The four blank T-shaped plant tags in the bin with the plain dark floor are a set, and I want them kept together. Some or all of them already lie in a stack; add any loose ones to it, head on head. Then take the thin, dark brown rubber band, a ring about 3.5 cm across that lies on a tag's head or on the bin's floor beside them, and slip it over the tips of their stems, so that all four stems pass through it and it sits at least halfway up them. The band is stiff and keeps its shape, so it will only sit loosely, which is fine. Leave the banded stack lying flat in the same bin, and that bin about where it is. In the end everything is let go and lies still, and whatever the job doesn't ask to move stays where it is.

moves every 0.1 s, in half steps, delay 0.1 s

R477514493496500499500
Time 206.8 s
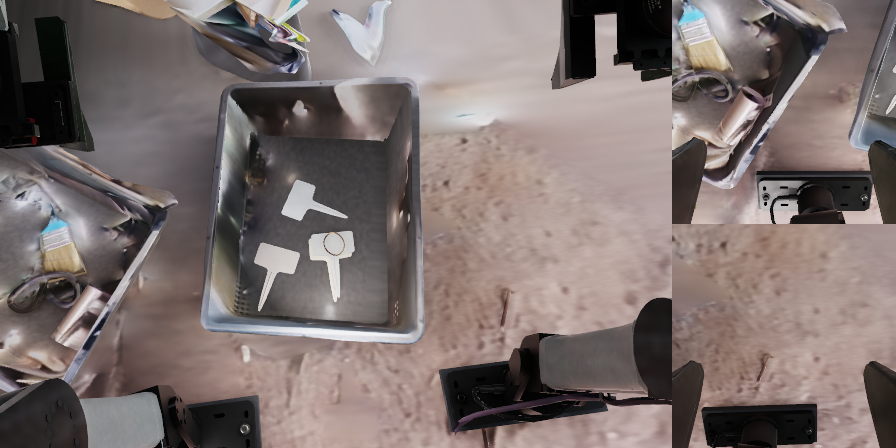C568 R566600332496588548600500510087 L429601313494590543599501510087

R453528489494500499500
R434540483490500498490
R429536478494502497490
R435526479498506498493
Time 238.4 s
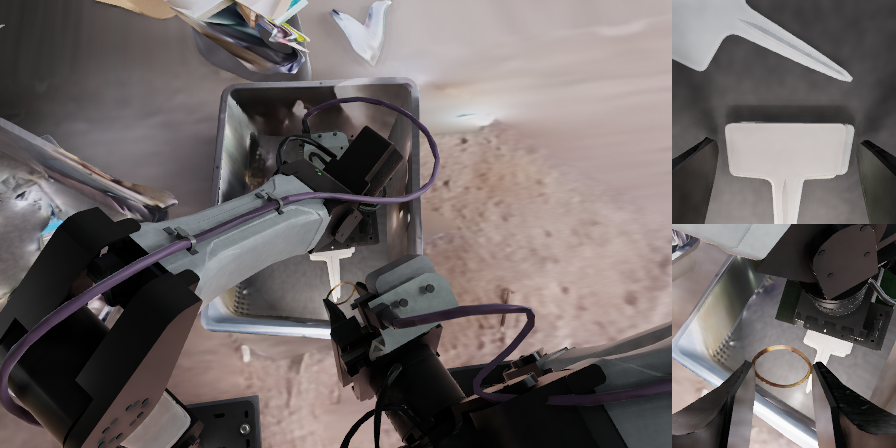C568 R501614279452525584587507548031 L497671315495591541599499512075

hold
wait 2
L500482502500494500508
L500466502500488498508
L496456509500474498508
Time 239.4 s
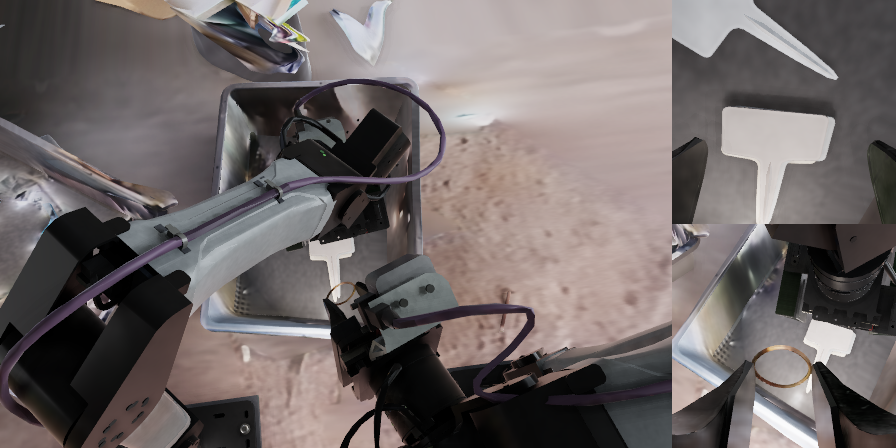C568 R501614279452525584587507548031 L498666317492592539596497526086

L457490532502438500500
L457494532502438500500
L459494533502438502500
L459492533502438500500
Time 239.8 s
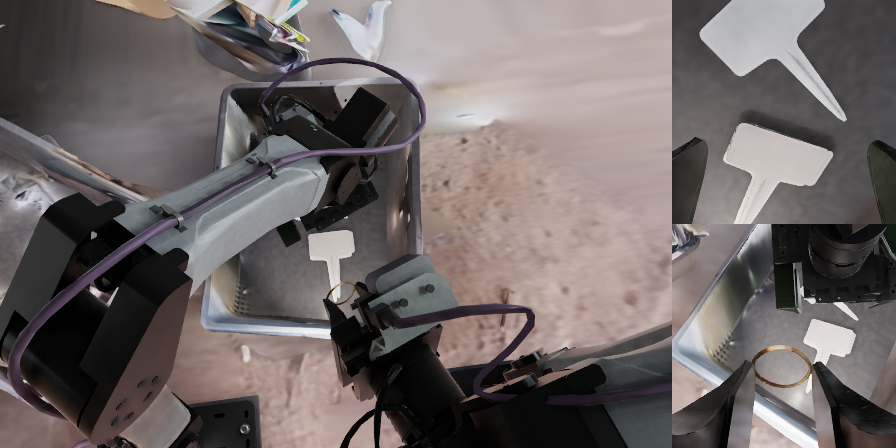C568 R501614279452525584587507548031 L493664322482592535584495554086

L457492532502438502500
L455492530500438502500
L456494526500442502500
L464496517500456502500
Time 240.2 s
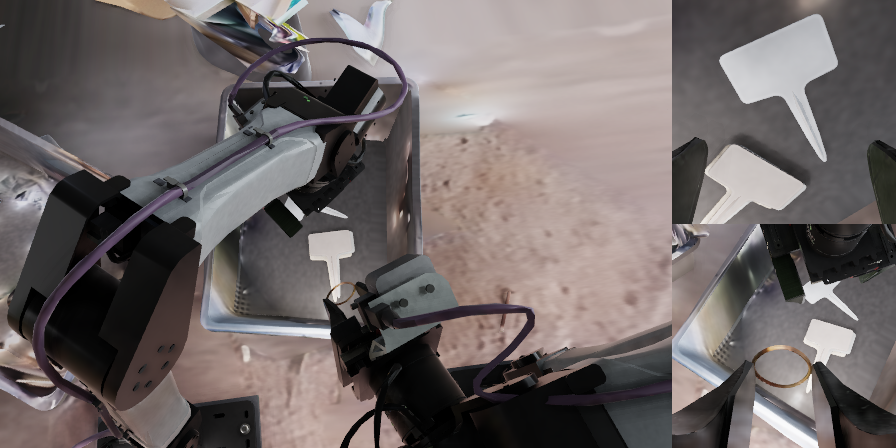C568 R501614279452525584587507548031 L490664327476592530568494573086

L465498512499460504500
L469498512499464504500
L468500516499462504500
L471500513499468504500
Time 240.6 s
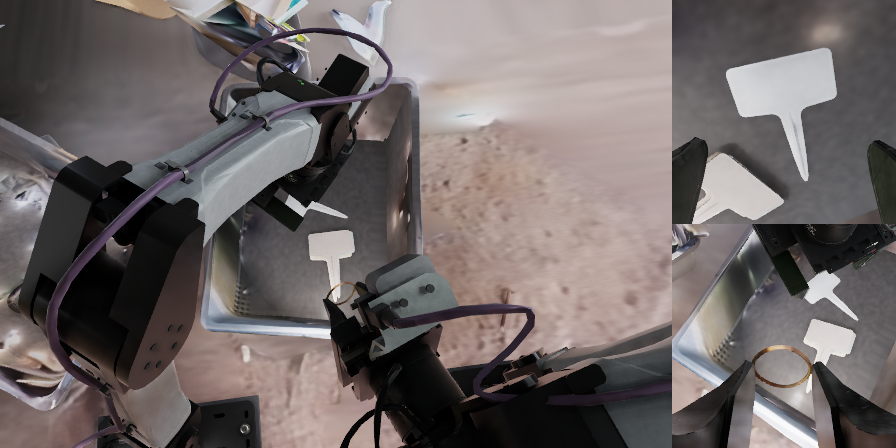C568 R501614279452525584587507548031 L487664329472593525554493584086

L472504509499470506500
L475508505499470506500
L475510505499472506500
L475508505499478506500
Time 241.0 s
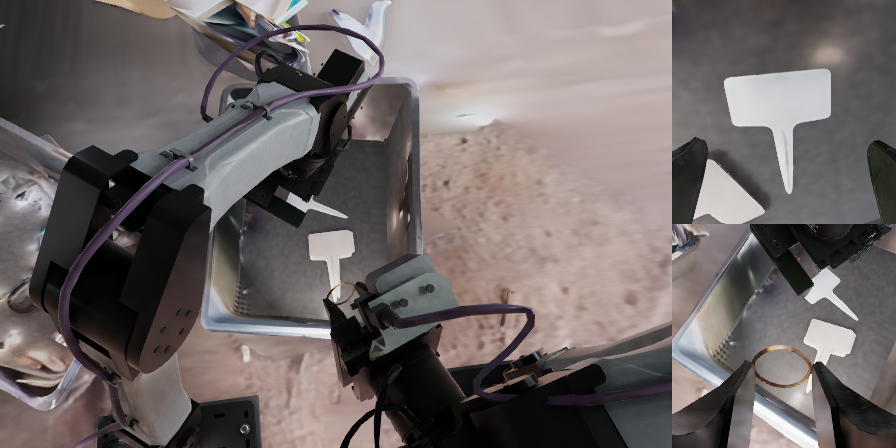C568 R501614279452525584587507548031 L486665330470593521542493591086

L477502504499484506500
L481498504501490506500
L481496502501492506500
L481496502499494506500
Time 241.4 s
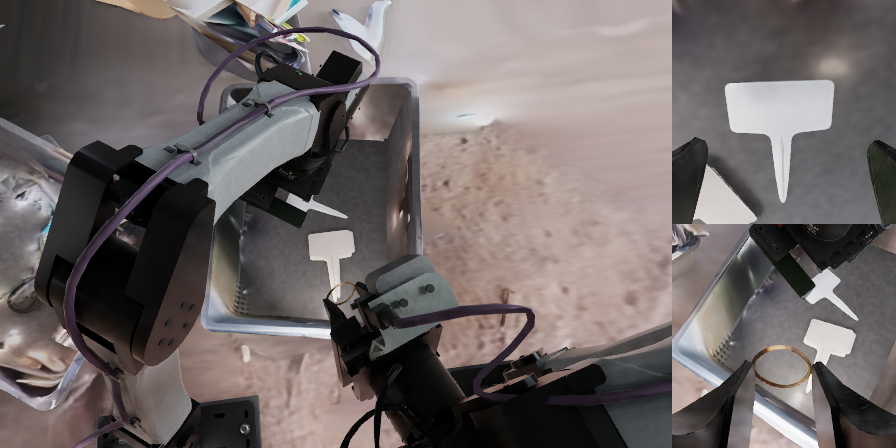C568 R501614279452525584587507548031 L485666331469593520538493592086

L481498502499494506500
L484498501499494506500
L488500500
L494500499
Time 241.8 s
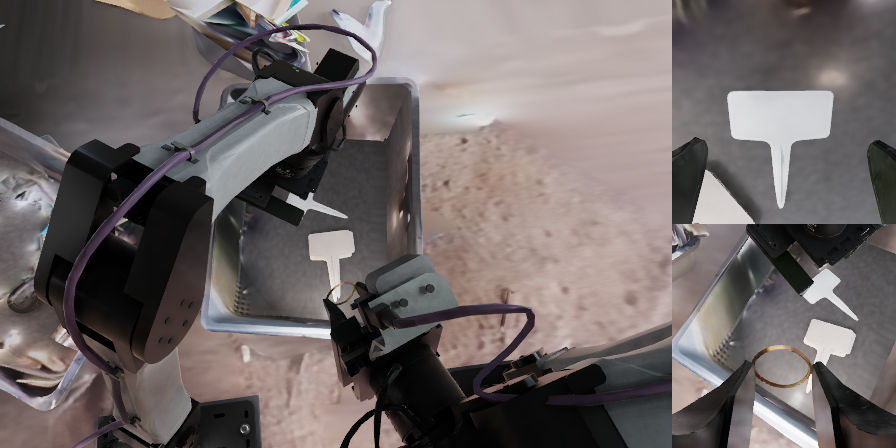C568 R501614279452525584587507548031 L483665331467592519536494593086

L498500500
hold
hold
hold
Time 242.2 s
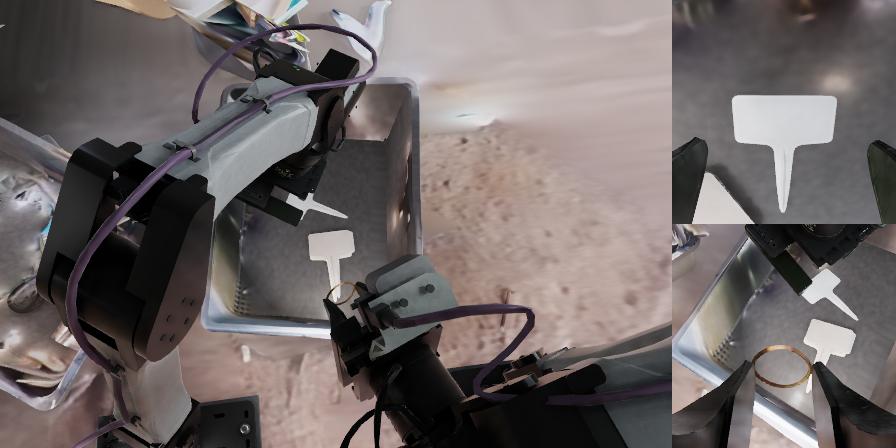C568 R501614279452525584587507548031 L483665331466592518535494593086

L501510504502502498500
L503516507
L503526507
L503532507
L501534504
L500528502
L500528500
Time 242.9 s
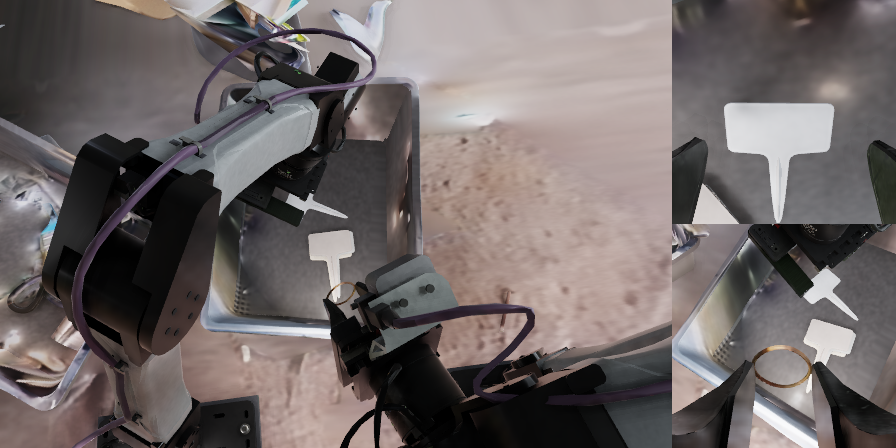C568 R501614279452525584587507548031 L483668332466592519535494594086

L500528498
L498528498
L499528496
L499526496500502500500
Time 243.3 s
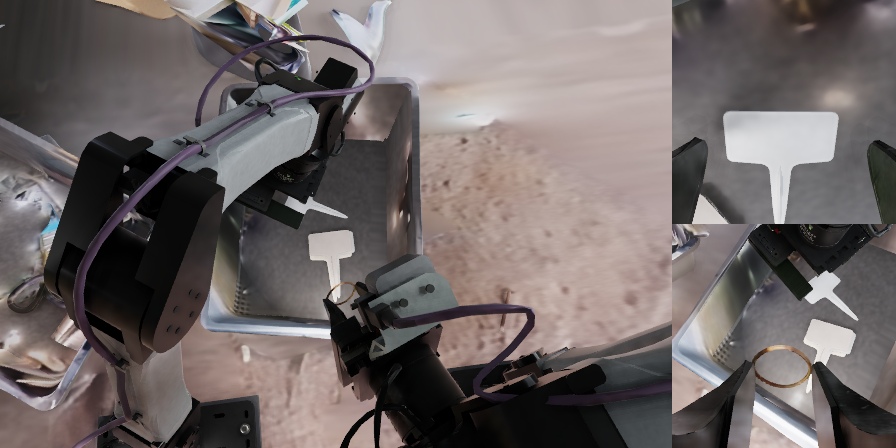C568 R501614279452525584587507548031 L483670332466592519535494594086

L499522496
L498518498
L498516498
L498514498
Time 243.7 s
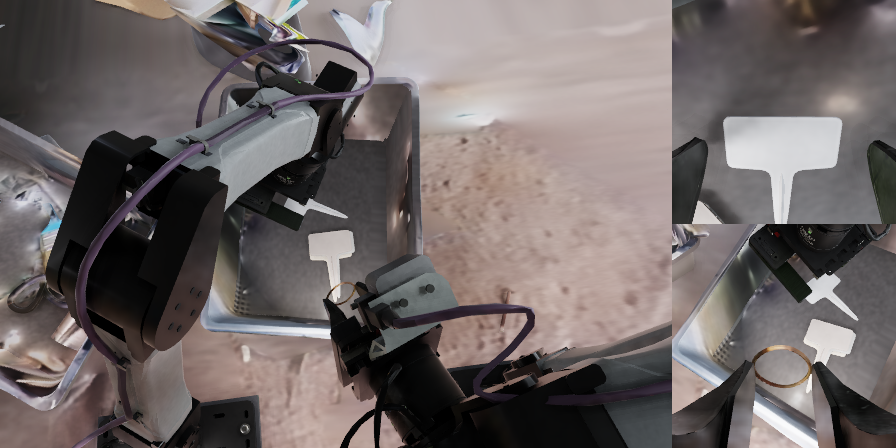C568 R501614279452525584587507548031 L483671332466592519535494594086

L499514496
L501514496
L500512498
L502506500
L502506500
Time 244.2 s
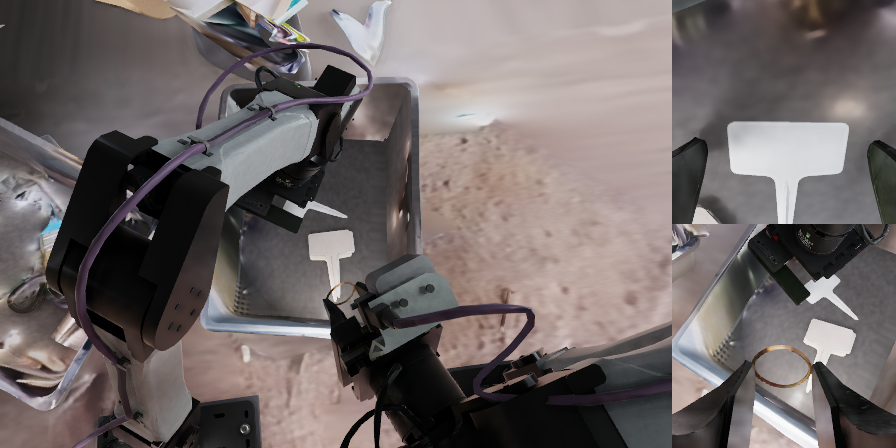C568 R501614279452525584587507548031 L482672331465592518535494594086

L502506500
L502506500498502500500
L500506498
L500504498496502499460
L502504500498502500460
L504504503498502500460
L504504503498500500460
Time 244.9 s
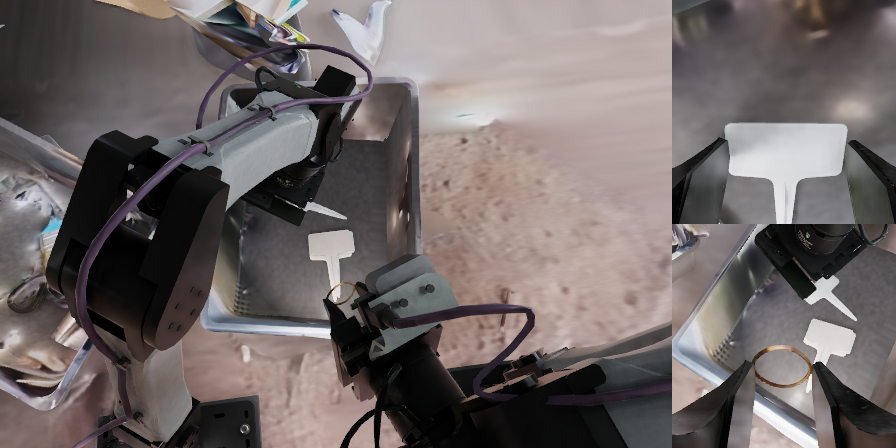C568 R501614279452525584587507548031 L482672331465592518535495593061

L504504503498500500460
L504504503498500500460
L504490501498508500490
L506478499500514500490
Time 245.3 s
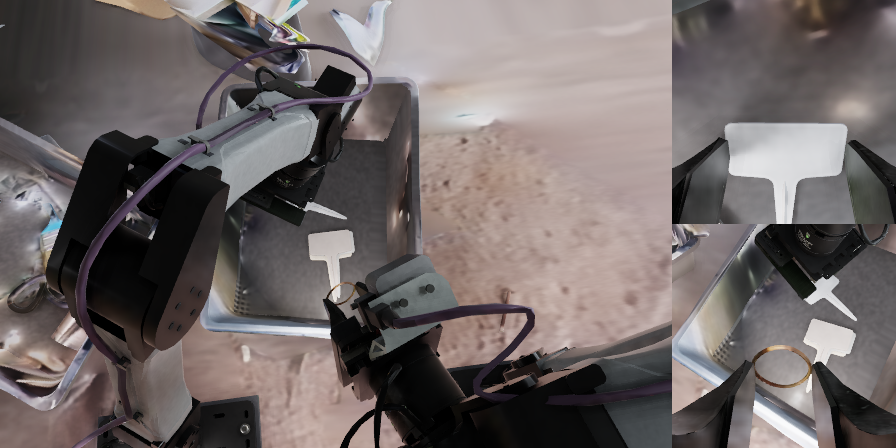C568 R501614279452525584587507548031 L482672331465592518536495593061

L511466494500526500490
L517456487500536502490
L522452480500546500490
L528450473502552500490
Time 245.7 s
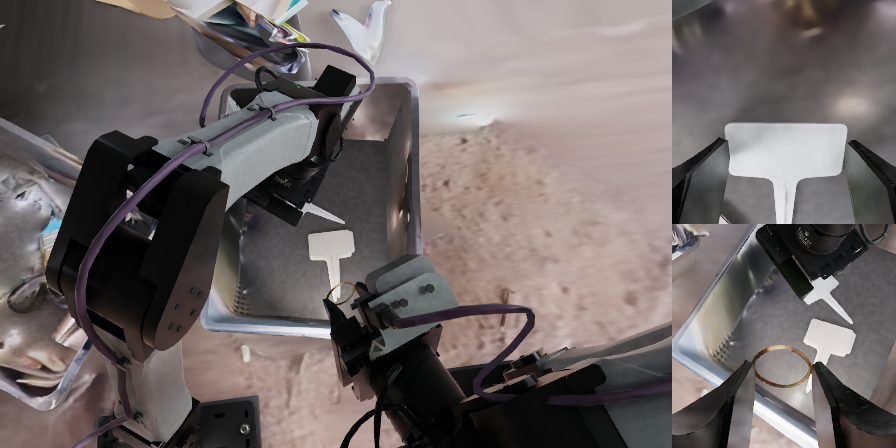C568 R501614279452525584587507548031 L482672330466592519544498590061

L534448470504556499490
L538450473507558497490
L538452475507558497490
L538452475505558497490
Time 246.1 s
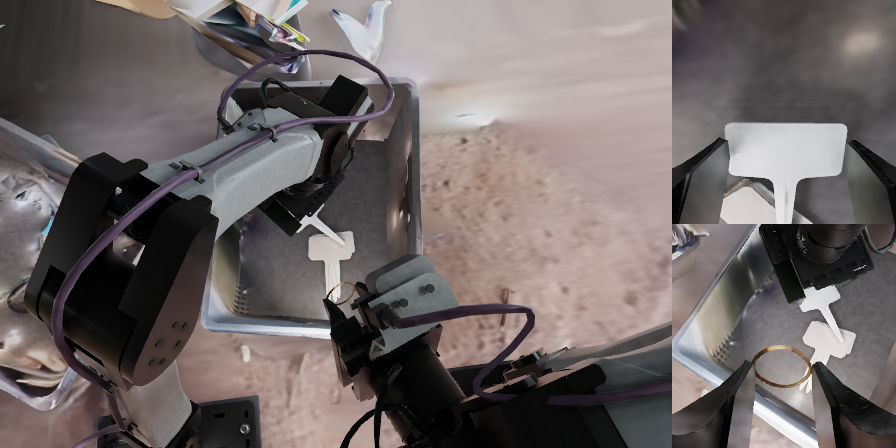C568 R501614279452525584587507548031 L485669325470592526566500575061

L539452475505558497490
L542454474505560495490
L542456472503560494490
L542456472503558493490
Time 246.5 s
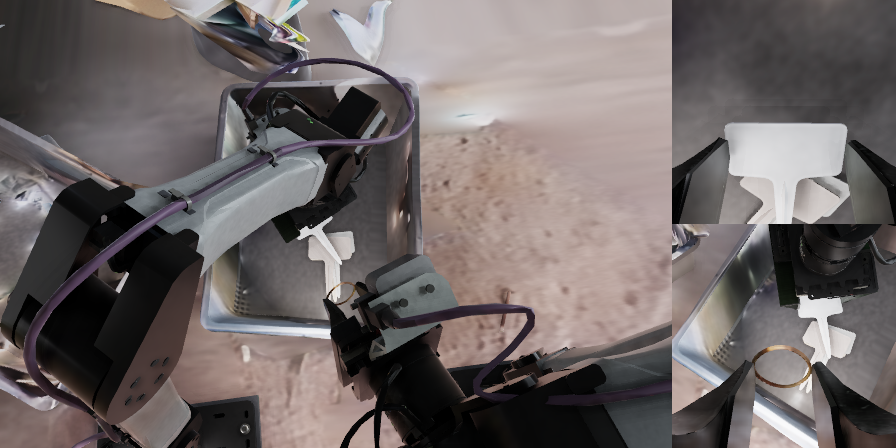C568 R501614279452525584587507548031 L489666320477591534585502552061

L536460481503544493490
L534462482503538493490
L534464484504534491490
L534464482504534491490
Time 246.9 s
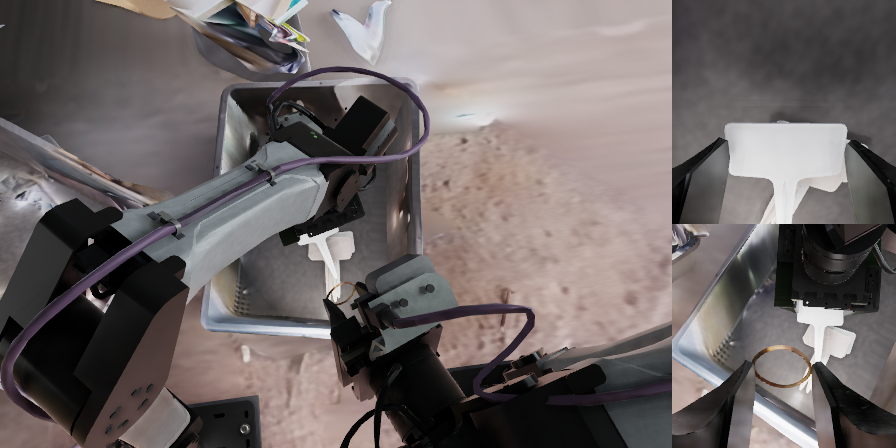C568 R501614279452525584587507548031 L491665317482591536593504536061

L532464482504532491490
L534462484504530491490
L532464484504530491490
L532464484504528491490
